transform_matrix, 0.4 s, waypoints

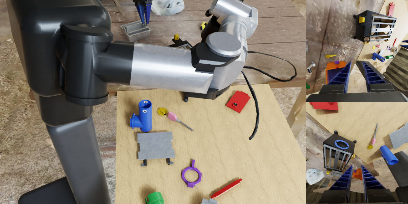R 398 -45 203, -12 32 -94, -88 -48 -5, 29. L 375 276 221, -5 -43 -90, 6 -90 43, 39. Camera -108 -718 895, 32 61 -73, 89 -46 0
right matrix: 0.463 -0.878 -0.119 0.398 -0.820 -0.475 0.318 -0.045 -0.336 -0.050 -0.940 0.203; gripper: 0.029
left matrix: 0.997 0.060 -0.052 0.375 0.031 -0.901 -0.432 0.276 -0.072 0.429 -0.901 0.221; gripper: 0.039

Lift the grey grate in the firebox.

right matrix: 0.030 -0.999 -0.013 0.470 -0.867 -0.033 0.497 0.014 -0.498 -0.003 -0.867 0.184; gripper: 0.028
left matrix: 0.951 0.304 0.062 0.449 0.308 -0.950 -0.058 0.186 0.042 0.074 -0.996 0.221; gripper: 0.038
